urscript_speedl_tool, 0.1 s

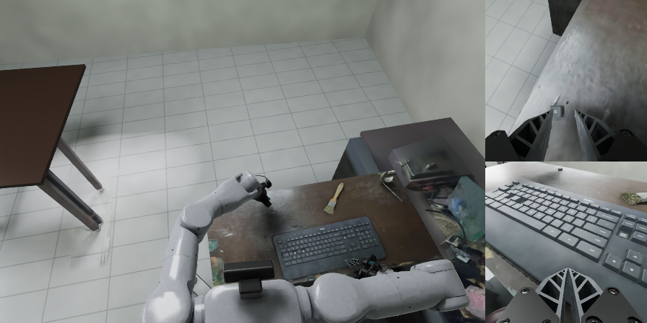R 407 1245 343, -55 61 57, 72 0 69, 0. L 73 1220 629, 35 90 24, 57 0 -82, 25. Camera 1266, -2 82 57, 100 3 0

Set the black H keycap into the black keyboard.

speedl(in_tool([0.000, 0.000, 0.000, 0.00, 0.00, 0.00]), a=5) # right
rq_move(255) # right
speedl(in_tool([0.009, -0.012, 0.011, 0.03, 0.06, -0.04]), a=5) # left
rq_move(173) # left
